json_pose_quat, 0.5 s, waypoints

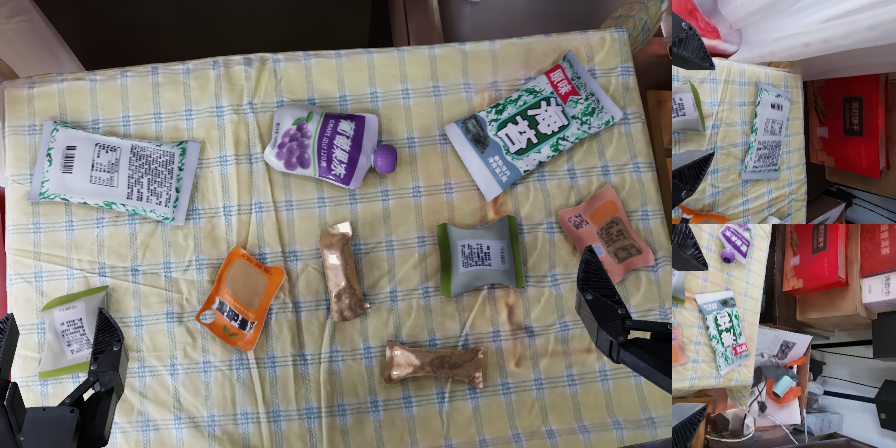R 275 -216 173, 82 14 -56, 15 -99 -3, 108. L 255 261 73, 80 -3 -60, -4 -100 0, 73. Camera 154 38 923, 19 -2 -98, -10 -99 0
{"right": {"position": [0.275, -0.216, 0.173], "rotation": [0.047, -0.881, -0.060, -0.467], "gripper": 0.108}, "left": {"position": [0.255, 0.261, 0.073], "rotation": [0.008, 0.894, -0.018, 0.448], "gripper": 0.073}}

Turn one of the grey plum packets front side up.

{"left": {"position": [0.253, 0.266, 0.059], "rotation": [0.007, 0.896, -0.010, 0.445]}}
